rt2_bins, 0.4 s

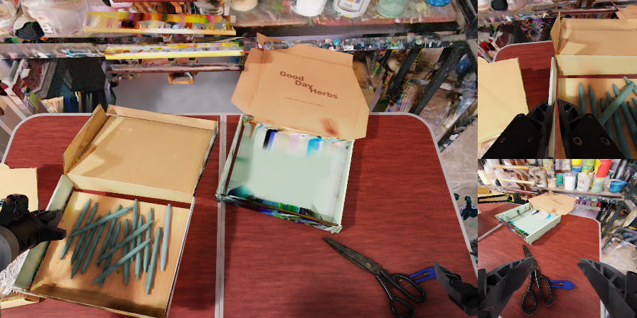R 250 -416 166, 75 29 -59, 35 -94 -1, 79. L 367 396 109, 65 -10 -76, -16 -99 0, 4. Camera 103 -4 835, 48 0 -88, 0 -100 0

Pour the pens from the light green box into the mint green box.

0 128 128 128 128 128 128 0 138 115 157 153 122 117 255
